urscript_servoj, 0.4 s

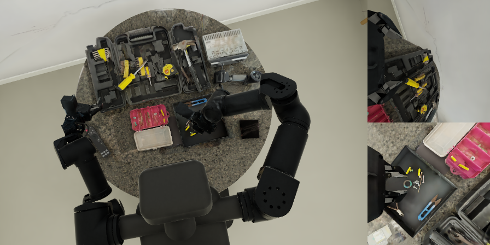R joints -70 -37 118 -107 -114 43 -45, 252 -133 49, 0 0 -100, 72 -70 0, 39. L joints 10 8 16 -114 -12 47 -40, 460 324 144, 77 -24 -59, -28 -96 2, 107. Camera 194 -41 1270, 7 -2 -100, -18 -98 0
servoj([-1.2273, -0.6383, 2.0539, -1.8626, -1.9847, 0.7447, -0.7913]) # right
rq_move(161) # right
servoj([0.1675, 0.1402, 0.2727, -1.9925, -0.2026, 0.8145, -0.7011]) # left
rq_move(0) # left

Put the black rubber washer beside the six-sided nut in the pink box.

servoj([-1.1739, -0.5879, 2.0713, -1.7688, -1.9221, 0.7168, -0.7345]) # right
rq_move(158) # right
